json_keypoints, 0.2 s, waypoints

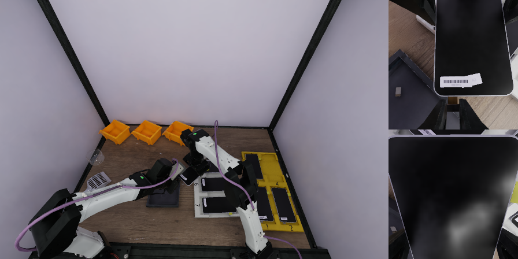R 351 -57 104, 0 0 -100, -71 -70 0, 76. L 294 28 107, 46 -48 -74, -71 -70 1, 11. Camera -83 -48 859, 69 0 -73, 2 -100 1
{"right": {"points": [351.3, -57.5, 223.8, 384.7, -23.7, 103.6, 316.6, -91.2, 103.9]}, "left": {"points": [238.1, 85.7, 195.9, 282.6, 17.1, 106.7, 304.6, 38.8, 106.4]}}

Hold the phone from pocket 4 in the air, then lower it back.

{"right": {"points": [351.8, -58.2, 222.7, 370.2, -39.0, 102.5, 331.3, -77.6, 102.9]}, "left": {"points": [244.0, 80.6, 195.2, 293.1, 14.2, 107.5, 307.4, 28.2, 107.3]}}
